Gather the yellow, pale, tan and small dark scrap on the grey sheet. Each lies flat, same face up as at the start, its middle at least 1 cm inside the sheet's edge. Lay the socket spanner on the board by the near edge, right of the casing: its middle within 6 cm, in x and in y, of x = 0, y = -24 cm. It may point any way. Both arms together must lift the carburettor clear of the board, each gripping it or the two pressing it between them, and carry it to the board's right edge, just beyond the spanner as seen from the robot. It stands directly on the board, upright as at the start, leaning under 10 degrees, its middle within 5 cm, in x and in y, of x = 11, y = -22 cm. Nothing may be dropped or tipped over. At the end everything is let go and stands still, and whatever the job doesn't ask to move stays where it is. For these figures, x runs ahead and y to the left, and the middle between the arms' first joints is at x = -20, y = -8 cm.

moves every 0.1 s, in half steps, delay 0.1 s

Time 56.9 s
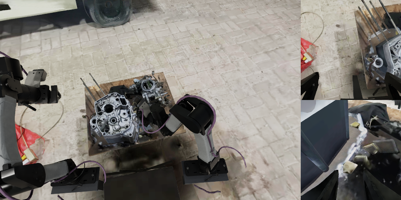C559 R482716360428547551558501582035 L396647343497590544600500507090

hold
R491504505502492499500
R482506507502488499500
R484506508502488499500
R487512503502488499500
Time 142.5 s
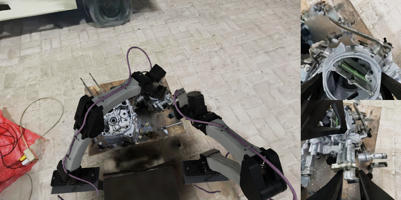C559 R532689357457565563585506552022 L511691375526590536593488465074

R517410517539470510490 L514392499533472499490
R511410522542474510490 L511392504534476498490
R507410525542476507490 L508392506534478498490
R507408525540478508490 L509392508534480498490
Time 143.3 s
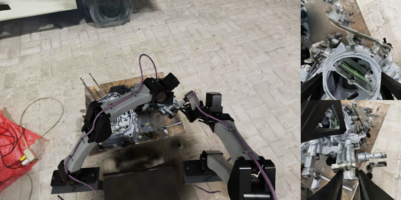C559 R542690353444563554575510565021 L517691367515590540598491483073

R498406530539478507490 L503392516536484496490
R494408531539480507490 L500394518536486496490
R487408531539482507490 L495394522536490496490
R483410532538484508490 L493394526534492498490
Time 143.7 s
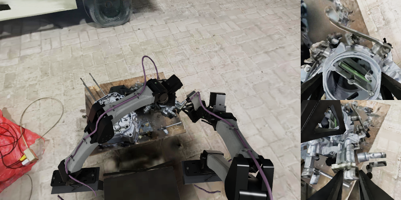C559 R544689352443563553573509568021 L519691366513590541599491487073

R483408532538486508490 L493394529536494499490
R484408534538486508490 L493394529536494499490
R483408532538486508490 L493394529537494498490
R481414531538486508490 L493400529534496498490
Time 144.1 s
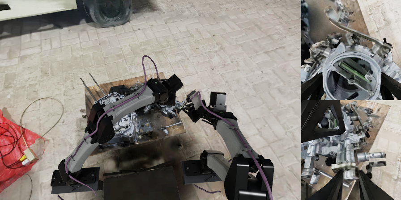C559 R544688353443562554573508568021 L519689366513590542599491488073

R481428524532488507490 L491416523530496499490
R481440518526488510490 L490430516524498501490
R483452514522490511490 L490444513520498502490
R485466510515492509490 L493460511514500501490
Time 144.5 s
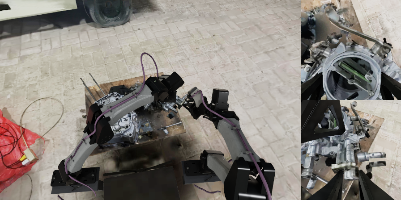C559 R544682356442557558571502570021 L518682368512586550599492489073

R487480503509494508490 L498478507508502501490
R492492499504496505490 L501492502
R493500495
R495504494 L504506499
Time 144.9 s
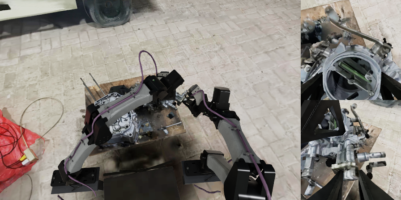C559 R543678358439552561570499571021 L517677369511583555599493491073

R495506494 L504506499
R496506495 L504506499
R496514495 L506516498
R496522495 L504524499
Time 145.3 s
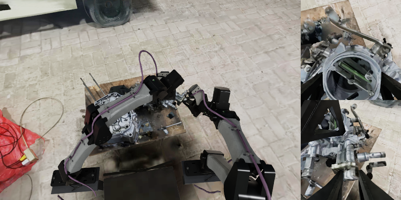C559 R543678358439551561570499571021 L517677370511582555599493490073

R496530495 L504532499
R496538495 L506538498
R496544495 L506544498
R496548495 L504548499
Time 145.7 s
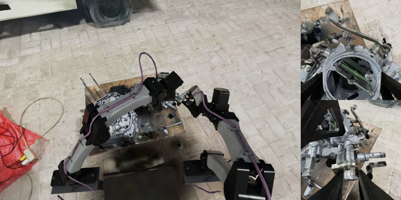C559 R543680358439551561571499571021 L517680370512582556599492490073

R496550495 L504550499
R496552495 L504552499
R496550495 L503550497
R497548497 L503548497
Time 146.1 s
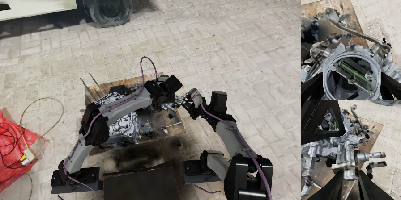C559 R543685357439551561571500571021 L517685369512582556599493490073

R495544497 L503544497
R496540498 L504540499
R496532498 L503530497
R497528497 L503528497
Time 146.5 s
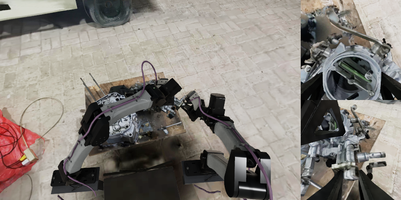C559 R543690357439552560571501571021 L517690369512582556599493489073

R496530495 L503530497
R496530495 L503530497
R496532495 L502530496
R496532495 L502532496
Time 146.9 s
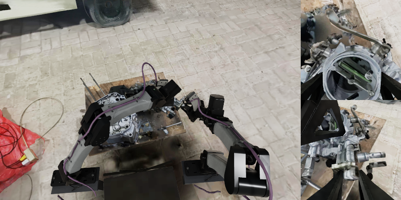C559 R543692358439551561571500571021 L517692370512582556599493489073

R498528494 L503528495
R496528493 L503528495493502501490
R497526490 L504528492492502499490
R497526490 L504528492492502499490
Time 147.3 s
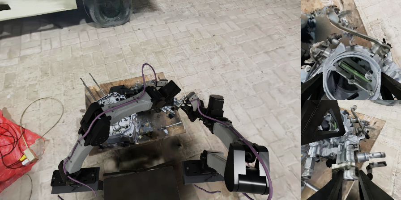C559 R542693358439550561570500571021 L517692370512581558599493490073

R498526488496496498490 L504528492492502499490
R498526488496496498490 L504528492492502499490
R498526488495496497490 L505526491492502499490
R498524488495498497490 L505526491492504499490
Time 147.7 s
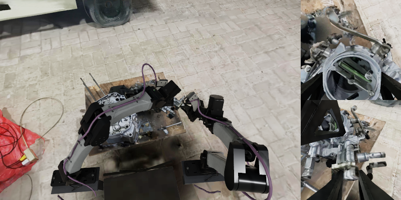C559 R542693359438549562570499571021 L517692371511581558599493490073

R499524486493498495490 L504526489492502499490
R499524486492498496490 L504524492493502501490
R499524486492498496490 L504524492493502501490
R499524486492498496490 L504522492493502501490
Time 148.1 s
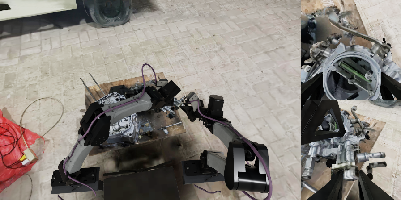C559 R542693359438548562570499571021 L517692371511581558599493490073

R503514487492498496514 L501514492493502501517
R504504489492498496514 L498504494493502501517
R504506489490498498512 L498504494493502501516
R524544485471516493500 L486508501494492502500
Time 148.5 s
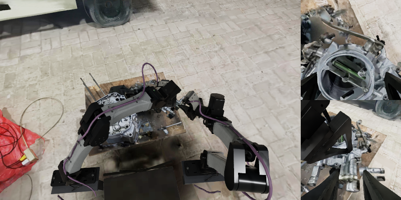C559 R539685360431538561562490577033 L519692369515581556598493484089

R537578467451524491500 L481494495496486501500
R548588455443526490500 L477480488494484499500
R556582446441528489500 L475466482494482499500
R564578442439528488500 L474458478494482499500
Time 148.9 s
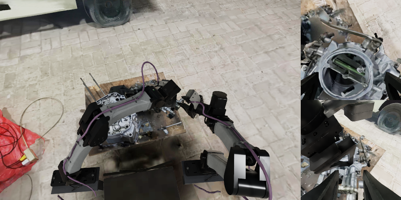C559 R538679359426532559556482581033 L519689368517582555598493481089

R556568449430530490500 L471464477496480501500
R547562456423532491500 L451488481492478509500
R517560473420526491500 L429516489489476515500
R494566487419522489500 L418532492487476516500
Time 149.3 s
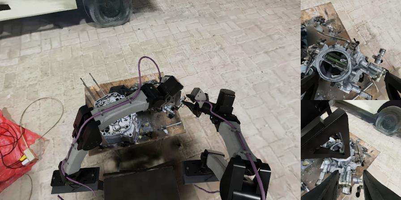C559 R541670357426533559555480581033 L522674363526578557596486476089

R479572499417518488500 L411538493490476516500
R499590498418526485500 L421548498490476516500
R500600503419528481500 L411548495490478516500
R491604505421526477500 L398546493490478519500
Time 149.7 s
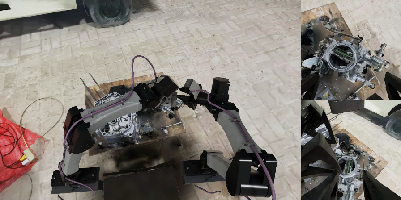C559 R532664360420535549546484587033 L517671360526578557596486475089

R473602512423520475500 L381544484488480520500
R494604508427526472500 L397538494490478519500
R499610508429528470500 L392538495491476518500
R495614509429526467500 L387544492488476520500
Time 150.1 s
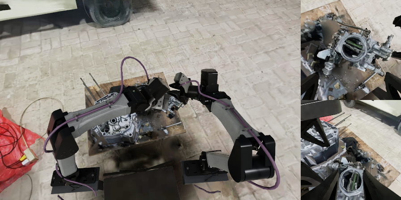C559 R521662364415537538537489592033 L508669355526578557595488472089

R481616515430522465500 L370552483486478524500
R496616511431526463500 L386548490487476521500
R499618511433526459500 L386542487487478521500
R495620512432524458500 L384544484487478521500
